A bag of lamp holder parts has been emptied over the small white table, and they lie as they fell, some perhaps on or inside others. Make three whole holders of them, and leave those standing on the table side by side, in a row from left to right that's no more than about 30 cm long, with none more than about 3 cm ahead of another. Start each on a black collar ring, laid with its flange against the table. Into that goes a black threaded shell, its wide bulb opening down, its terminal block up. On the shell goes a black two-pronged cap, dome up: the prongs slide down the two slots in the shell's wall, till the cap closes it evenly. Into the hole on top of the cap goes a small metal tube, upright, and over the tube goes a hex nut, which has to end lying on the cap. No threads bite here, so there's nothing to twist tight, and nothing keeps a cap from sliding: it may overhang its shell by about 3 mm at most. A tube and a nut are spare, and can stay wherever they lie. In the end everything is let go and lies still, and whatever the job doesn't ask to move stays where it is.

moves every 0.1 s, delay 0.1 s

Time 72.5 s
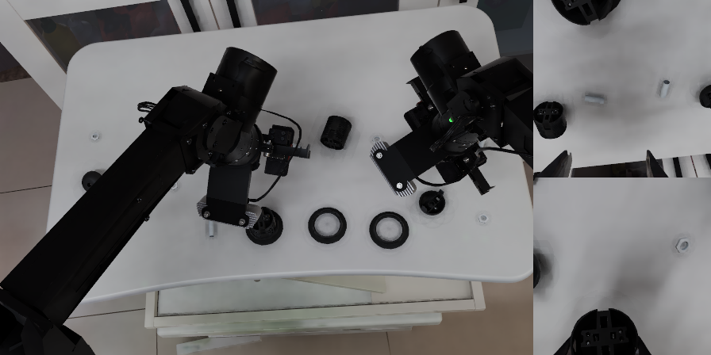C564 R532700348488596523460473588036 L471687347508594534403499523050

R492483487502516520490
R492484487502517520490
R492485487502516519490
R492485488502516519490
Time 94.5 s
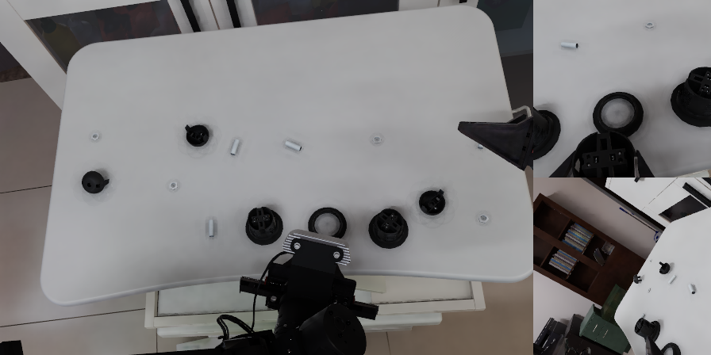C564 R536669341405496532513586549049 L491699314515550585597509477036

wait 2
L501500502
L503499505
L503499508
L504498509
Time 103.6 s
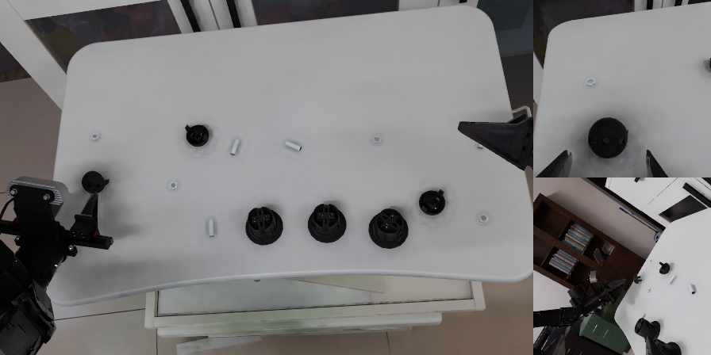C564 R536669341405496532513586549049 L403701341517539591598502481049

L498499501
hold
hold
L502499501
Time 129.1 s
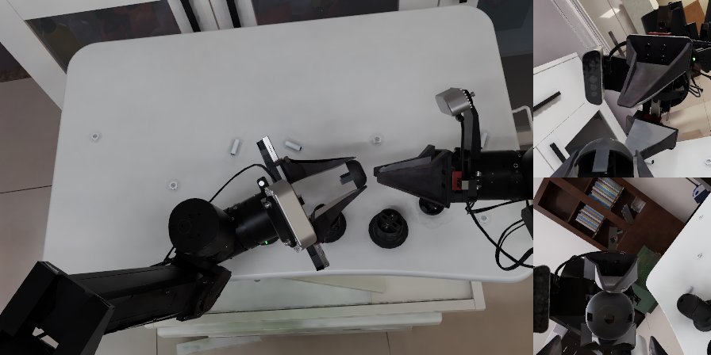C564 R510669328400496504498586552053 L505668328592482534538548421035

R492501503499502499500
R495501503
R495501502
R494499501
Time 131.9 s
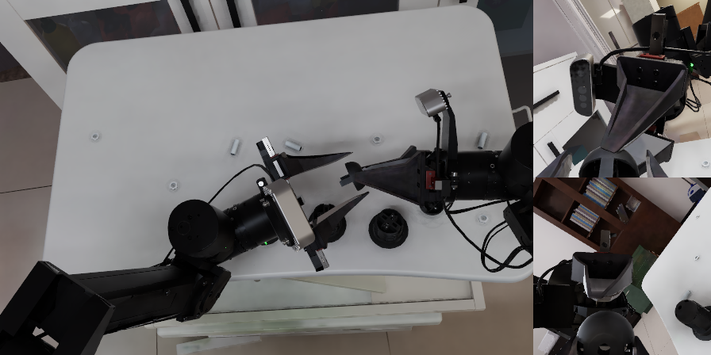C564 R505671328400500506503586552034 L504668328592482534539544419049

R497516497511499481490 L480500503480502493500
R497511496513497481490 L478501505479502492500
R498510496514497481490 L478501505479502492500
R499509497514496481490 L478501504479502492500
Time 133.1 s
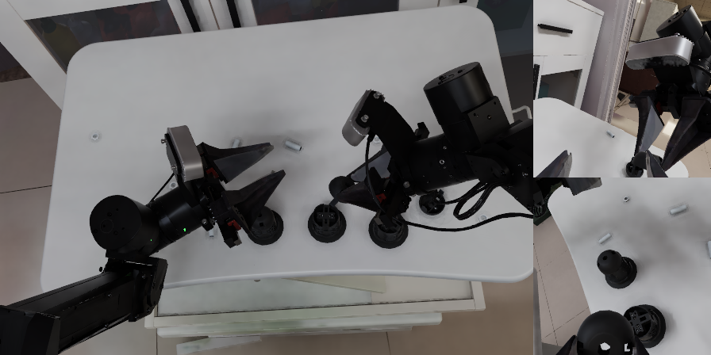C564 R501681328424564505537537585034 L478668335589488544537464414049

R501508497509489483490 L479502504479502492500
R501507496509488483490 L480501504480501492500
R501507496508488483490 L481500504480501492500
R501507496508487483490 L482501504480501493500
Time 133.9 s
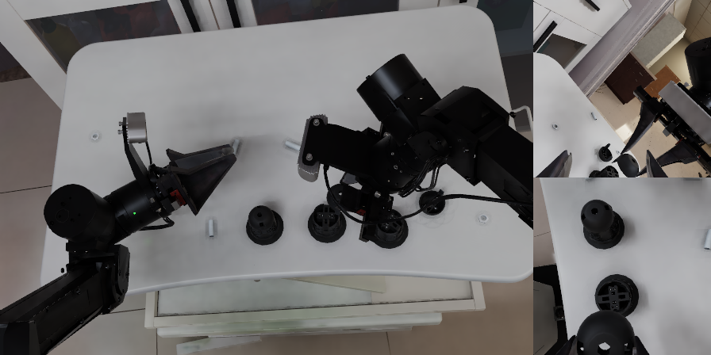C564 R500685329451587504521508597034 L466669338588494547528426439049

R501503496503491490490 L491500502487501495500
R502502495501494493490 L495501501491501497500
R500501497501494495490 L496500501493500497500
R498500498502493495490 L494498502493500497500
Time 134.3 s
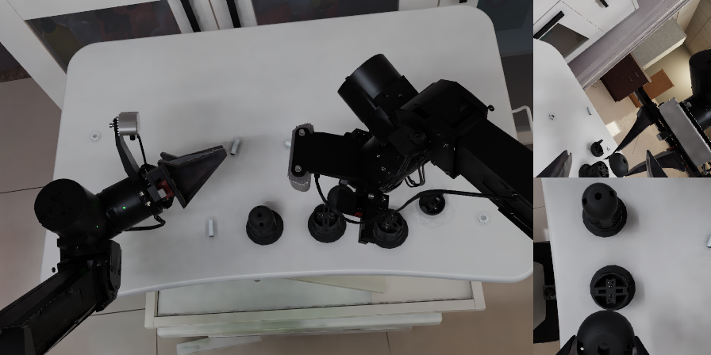C564 R500687329459591503514503599034 L464669339588496547524418448049

R496501498503492494490 L492497502492500497500
R498500497502493495490 L495497501494500498500
R500500496500496497490 L498499500496500499500
R502499496
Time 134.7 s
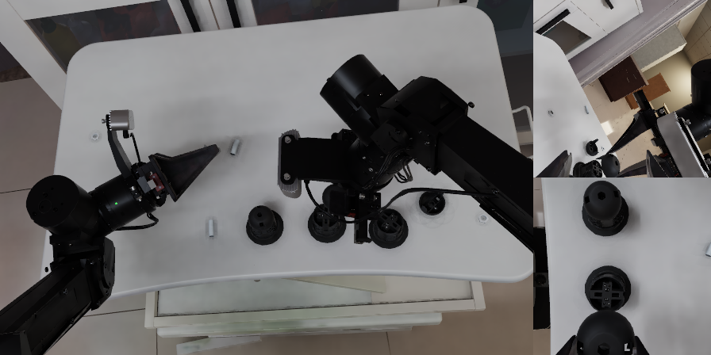C564 R498687329464593504507499600034 L462669340588497548523414454049

R502499497
R501499497
R501499497
R501499497
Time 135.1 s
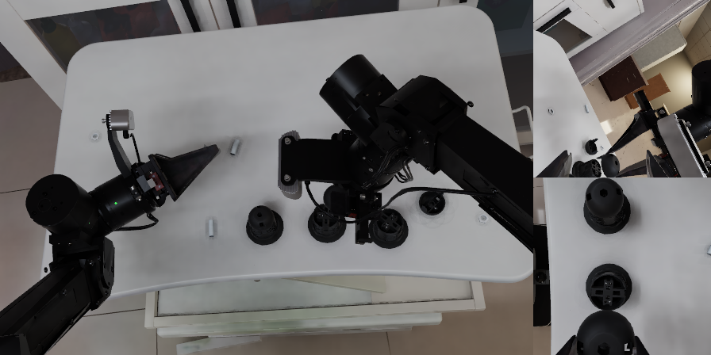C564 R499687329465594503506499600034 L462669340588498548522414455049

R500499498
hold
hold
hold
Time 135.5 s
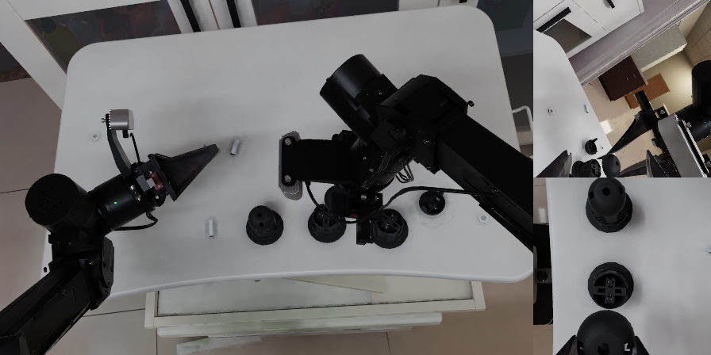C564 R499687328465594503506499600034 L462668340588498548522413455049

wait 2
R499502500
R498504501500500498490
R497507501
R497509501500501497490
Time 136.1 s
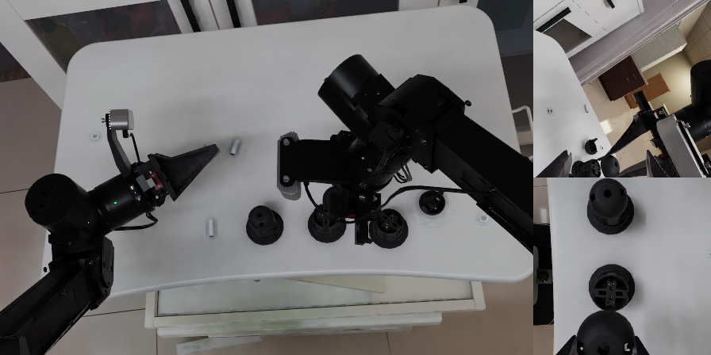C564 R498687328465594502505500600034 L462668340588498548522414455049

R497509502501501497490
R497510503501501497490
R496509503501502497490
R496508503501502497490
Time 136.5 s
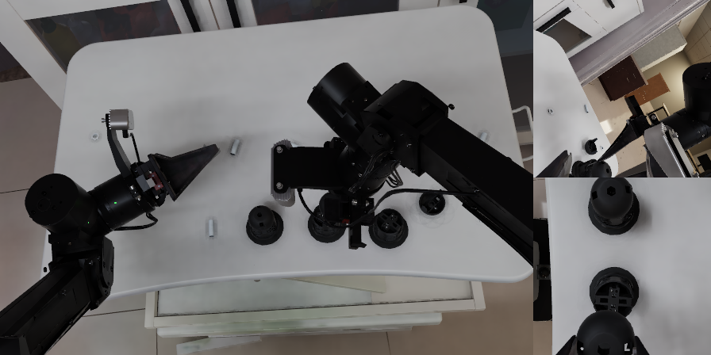C564 R497691328469595501505501600034 L461668340588498548522414455049

R496508503501502496490
R497509503501501496490
R499510502501501496490
R500510502500502495490
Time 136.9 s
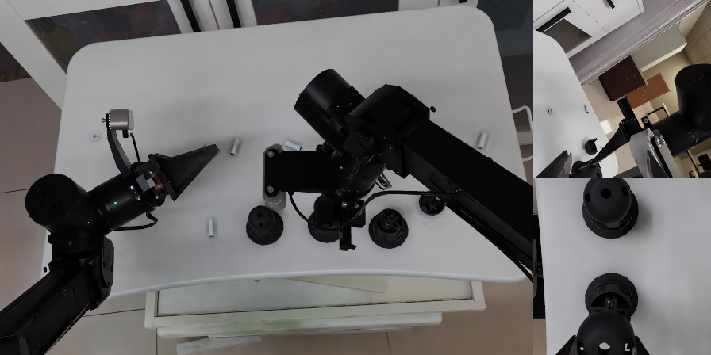C564 R495695328472596501504500600034 L461668340588498548522414455049

R499509502501502495490
R499510502501502496490
R500507501
R501505502
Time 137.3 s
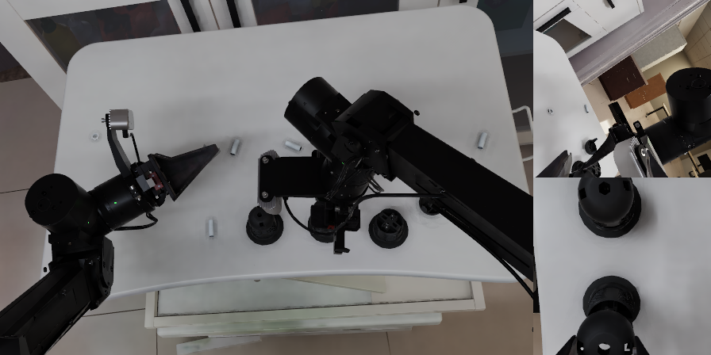C564 R494697328476597501505500600034 L461668340588498548522414455049

R501504502
R501504502
R501503502
R501503502
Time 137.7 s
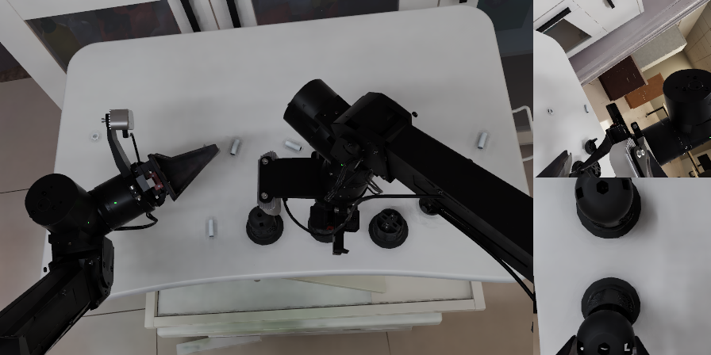C564 R494698329476597501505500600034 L461668340588498548522414455049

R501503502
R500503501
R500503501
R500503502
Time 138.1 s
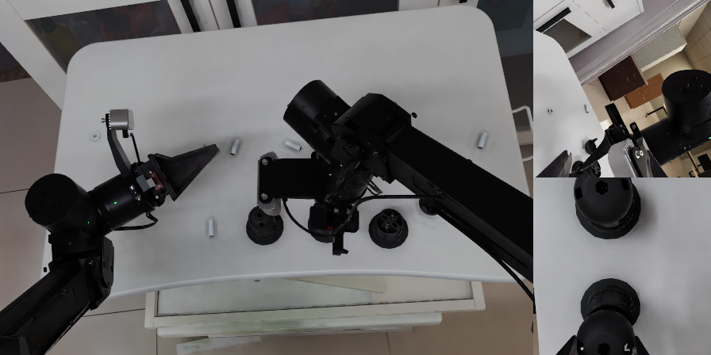C564 R494699329476597501505500600034 L461668340588498548522414455049

R500503503500501500490
R499503503501501501490
R498503503501500504490
R498502503501500506490
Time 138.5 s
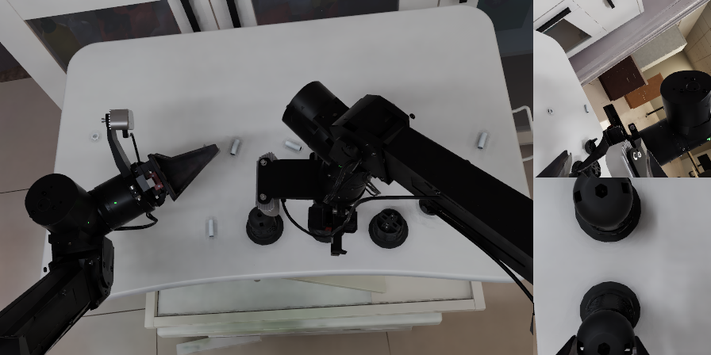C564 R493700329475597501505500600034 L461668340588498548522413455049

R497498503501500509490
R497496504502500512490
R499498503502500513490
R501499502502500512490
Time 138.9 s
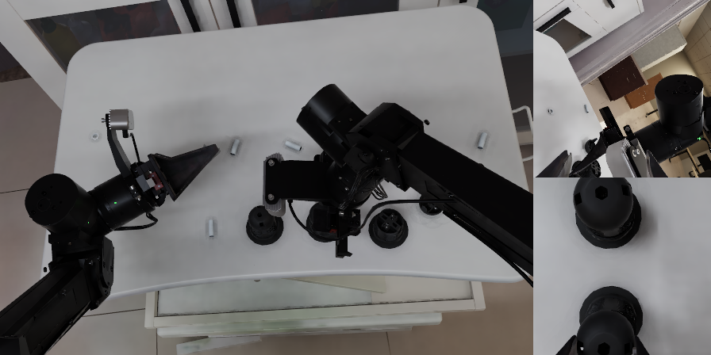C564 R493701329465594501505501600034 L461668340588498548522413455049

R502499501501500508490
R503500500501500504490
hold
R501498500
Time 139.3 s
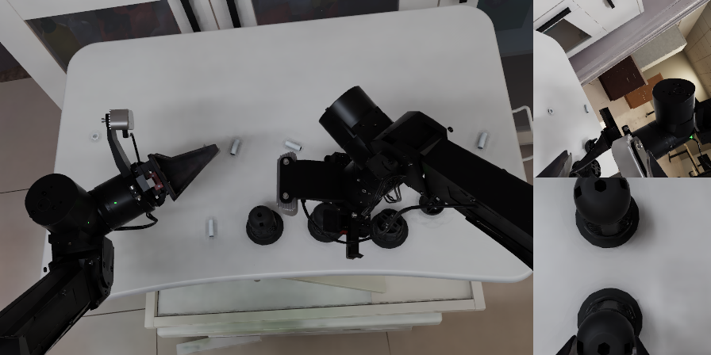C564 R495702329458591502506501600034 L461668340588498548522413455049

R501498501
R501498501
hold
hold
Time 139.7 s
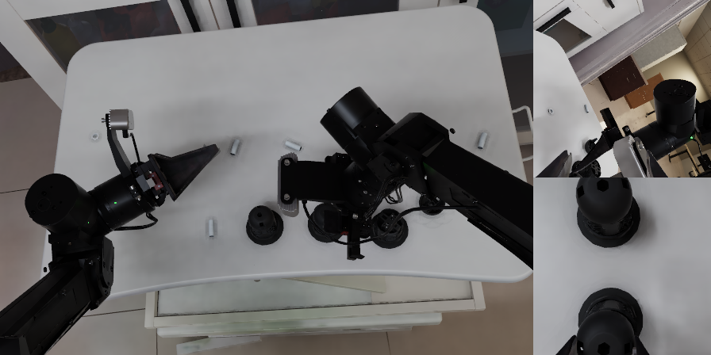C564 R495702328457590502505500600034 L461668340588498548522413455049

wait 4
R500501501
hold
hold
R501501499499500499515
R502501499499500499515
R504497498499498497513
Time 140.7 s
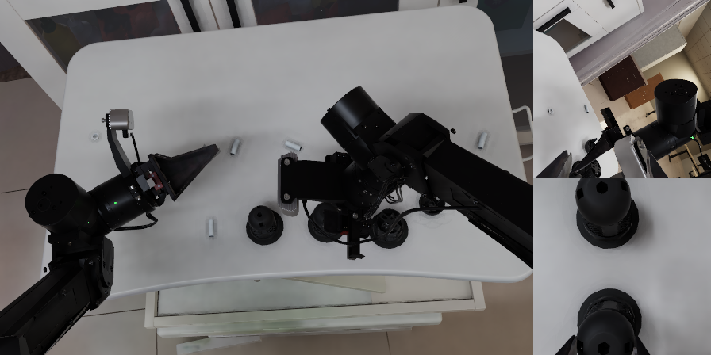C564 R495702328457590502505500600046 L461668340588498548522413455049

R506492497500495496500
R520490500501491494500
R534493503502487491500
R528496503502490493500
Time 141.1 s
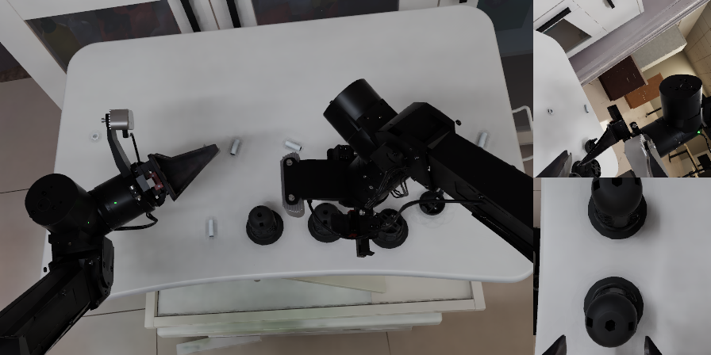C564 R499699328461592499498500600047 L461668340588498548522413455049

R527496504503490493500
R529497504504488493500
R535498506504486491500
R536499507504486491500
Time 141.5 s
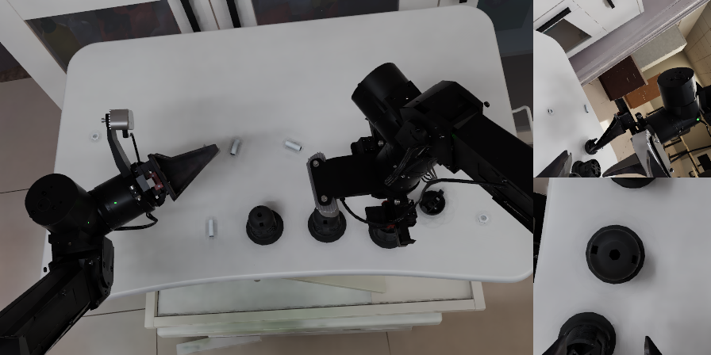C564 R509697330469595498484497599047 L461668340588498548522413455049

R532501505504485490500
R528501504504485490500
R525501504504485490500
R524502504504486491500
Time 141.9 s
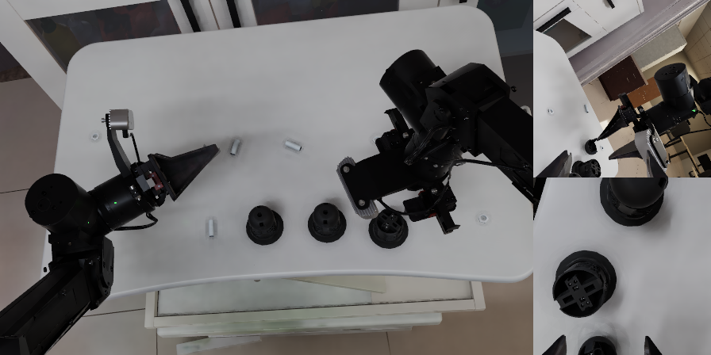C564 R520697332479598498467495594047 L461668340588498548522413455049

R516502502502491494500
R514502502502491493500
R514503501502490492500
R513503501502491493500
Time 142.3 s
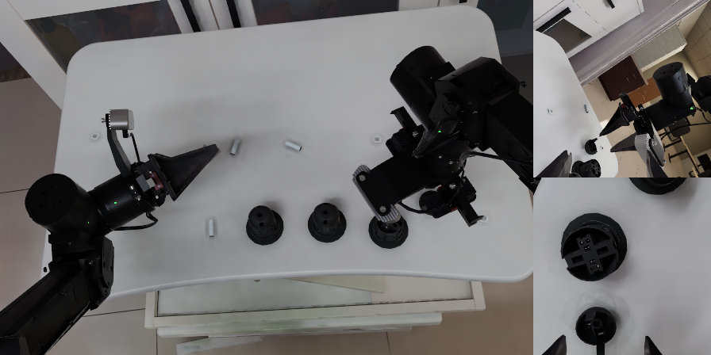C564 R527698334488599499453495588047 L461668340588498548522413455049

R511504501501492494500
R510505500501492494500
R511505500501492493500
R509505500501494494500
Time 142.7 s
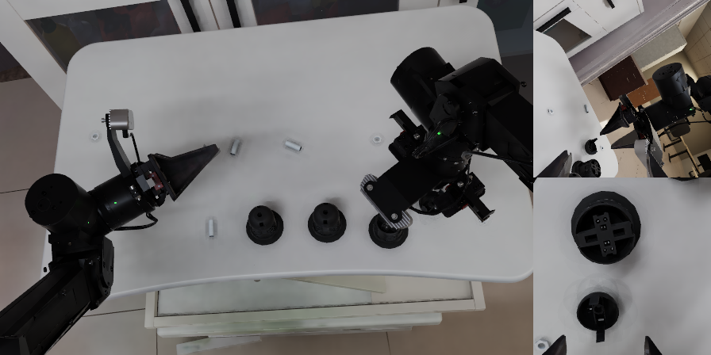C564 R529698334493600501445495583047 L461668340588498548522413455049

R507506499501493494500
R506508498500492493500
R505508499501493494500
R504506498500496496500
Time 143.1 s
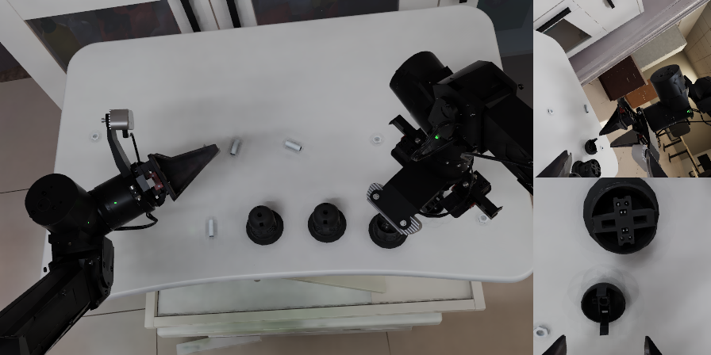C564 R531700334498600502438497578047 L461668340588498548522413455049

R503504499499498497500
R502502499
R502502499
R503502499
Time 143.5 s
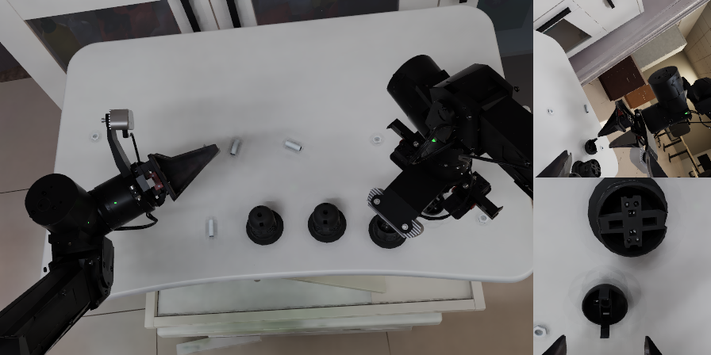C564 R531701334499600502436498577047 L461668340588498548522413455049

R503502499
R502502499
hold
hold
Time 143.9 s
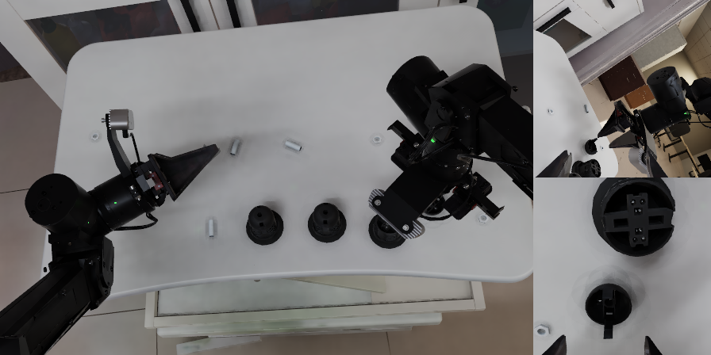C564 R532701334501600501436500576047 L461668340588498548522413455049

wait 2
R499503500
R499505501501499500500
R498507502
R499506502
R499506501
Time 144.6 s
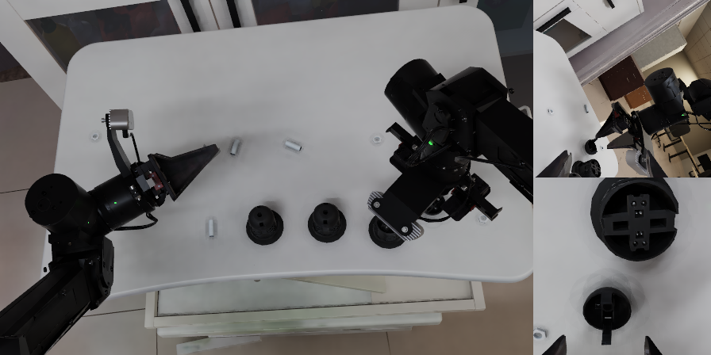C564 R531703334501600502435499576047 L461668340588498548522413455049

R500508500501499501500
R499509500
R499505501
R499504502
